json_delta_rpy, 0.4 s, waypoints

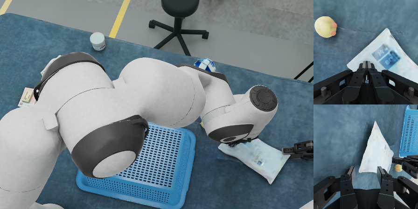R 400 -418 34, -10 76 -64, -9 63 77, 42. L 392 -235 31, 0 0 -100, 31 -95 -1, 1. Camera 18 -76 1033, 40 10 -91, 24 -97 0

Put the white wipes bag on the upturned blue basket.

{"right": {"position": {"x": -6.4, "y": 34.8, "z": 5.4}, "rotation": {"roll": 5.8, "pitch": 1.0, "yaw": 0.4}, "grip": 0.49}, "left": {"position": {"x": 2.5, "y": -0.1, "z": -5.2}, "rotation": {"roll": -0.2, "pitch": -0.1, "yaw": -0.4}, "grip": 0.00}}
